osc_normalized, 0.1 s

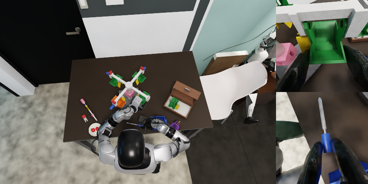R 219 -52 58, 18 57 -80, 97 -25 4, 16. L 356 -51 159, 69 -52 -50, -61 -79 -1, 52. Camera -102 -7 1198, 45 -2 -89, -4 -100 1

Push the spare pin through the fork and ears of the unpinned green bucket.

[0.019, -0.123, 0.103, -0.042, -0.015, -0.142, 1.00, 0.000, 0.000, 0.000, 0.000, 0.000, 0.000, 0.70]
